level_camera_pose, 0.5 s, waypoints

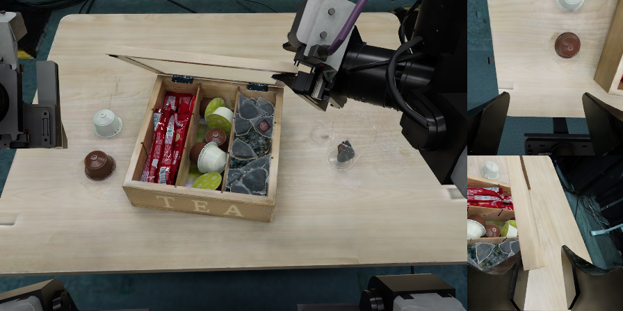R 70 330 341, -83 23 51, 31 -57 76, 36. L -270 402 269, -3 86 51, 100 1 4, 86. Camera 557, 1 85 52, 100 -1 0
R517582335417523551531443576036 L432600317497586551600501504086

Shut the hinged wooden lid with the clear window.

R515600318420535549497416555036 L433601316498587549600500504087
